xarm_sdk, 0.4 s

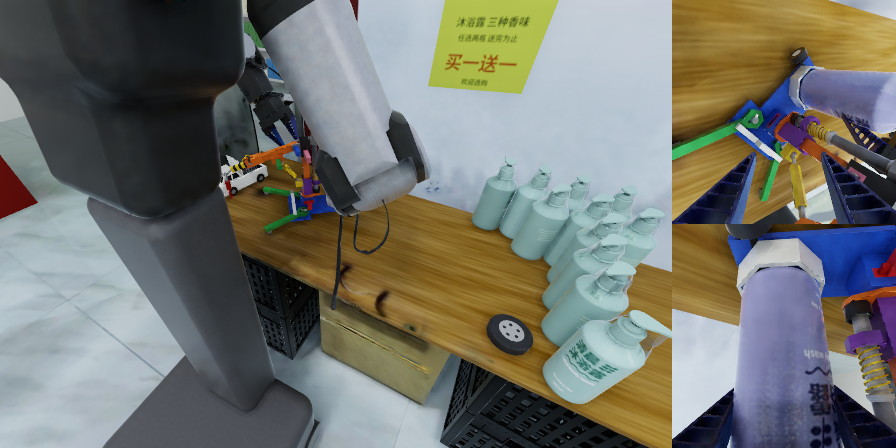R 446 -106 144, 56 41 -72, -58 81 1, 75. L 432 60 190, 7 -55 -83, -3 -84 55, 59. Camera -279 -440 585, 69 33 -64, 44 -90 1
right.set_servo_cartesian([446.2, -105.5, 143.6, 179.5, 44.1, -144.6])
right.set_gripper_position(613)
left.set_servo_cartesian([432.4, 59.8, 189.7, 146.6, -4.4, 1.0])
left.set_gripper_position(484)

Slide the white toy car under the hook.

right.set_servo_cartesian([446.3, -105.2, 134.1, 179.6, 44.3, -144.4])
right.set_gripper_position(281)
left.set_servo_cartesian([432.4, 59.9, 189.7, 146.6, -4.5, 1.0])
left.set_gripper_position(490)
